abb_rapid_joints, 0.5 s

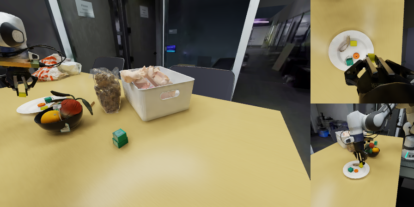R joints 40 30 11 -94 8 120 -21, 391 537 101, -21 8 -97, -90 38 23, 27. Camera 153 -347 341, 79 40 -46, 44 -90 -2
MoveAbsJ [40.1,29.5,11.3,-94.1,8.3,119.9,-21.4], vmax, fine, tool0;
g_MoveTo 27.0;

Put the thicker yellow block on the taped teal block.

MoveAbsJ [32.3,3.3,8.5,-114.6,10.3,114.1,-32.4], vmax, fine, tool0;
g_MoveTo 0.3;
